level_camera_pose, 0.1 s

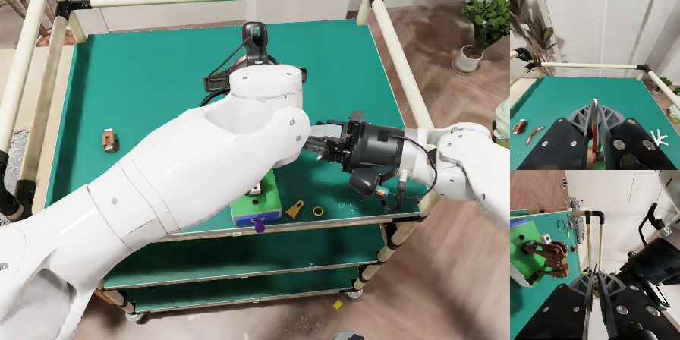R 65 531 376, -96 12 26, -13 -99 -1, 9. L -4 483 483, -7 55 83, 99 -3 10, 6. Camera 746, 1 86 51, 100 -1 0
R516633344404512526487401499009 L499621371493555583599497510006

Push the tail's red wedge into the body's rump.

R517633344406513530489401507008 L497627375491557581599498512000
